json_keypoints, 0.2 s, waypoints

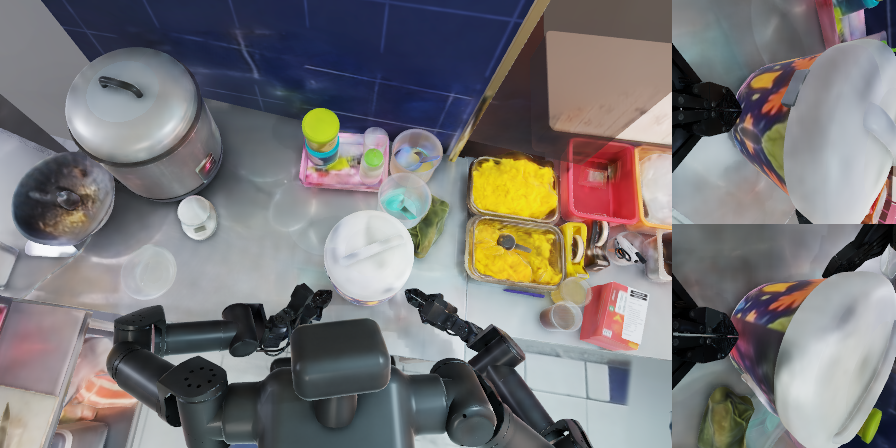R 278 -242 111, 56 48 -67, 79 -55 26, 0. L 284 10 98, 47 -58 -67, -69 -71 13, 0. Camera 67 3 1452, 31 -2 -95, -3 -100 1
{"right": {"points": [210.6, -300.6, 191.5, 269.9, -237.0, 108.2, 285.7, -248.0, 113.5]}, "left": {"points": [227.2, 79.3, 178.2, 276.7, 3.0, 99.3, 290.4, 17.3, 96.6]}}

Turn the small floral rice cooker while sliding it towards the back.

{"right": {"points": [225.1, -311.5, 184.1, 281.9, -246.9, 99.8, 298.3, -256.6, 105.9]}, "left": {"points": [213.0, 66.7, 172.6, 265.6, -7.4, 93.6, 278.0, 7.8, 90.1]}}
